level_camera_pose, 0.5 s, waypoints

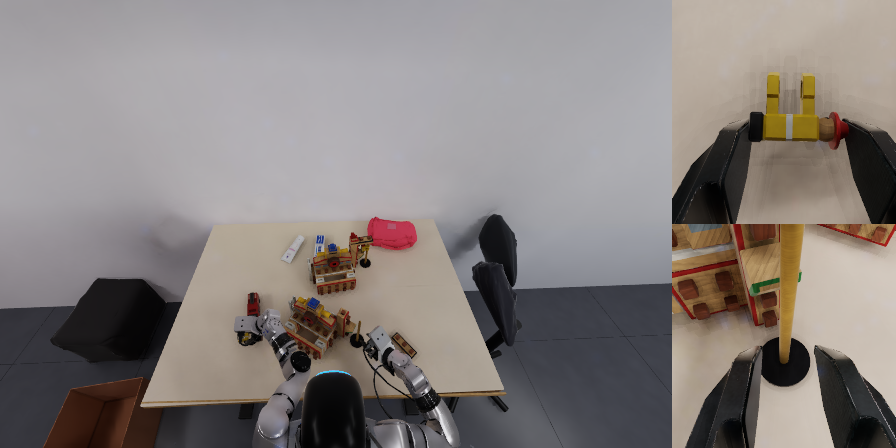R 107 918 346, -57 50 65, 75 0 66, 29. L -314 973 376, -63 77 -6, -12 -2 99, 49. Camera 1004, 0 72 70, 100 -1 0
R527730337443550565575500566029 L421743344437577494488498599049

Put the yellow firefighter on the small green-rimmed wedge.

L421739345434575494490499599008
